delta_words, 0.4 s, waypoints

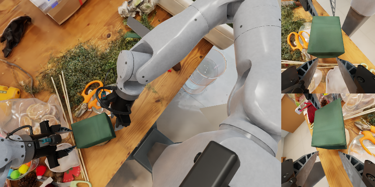R -89 652 52, -34 78 -53, -31 44 84, 54. L -234 653 -5, 47 87 18, 35 0 -94, 49. Camera 765, 1 97 23, 100 -1 0

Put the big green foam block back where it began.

R left 12 up 2 near 2 tipaway 0 close 1 L right 11 away 6 tipaway 0 close 1
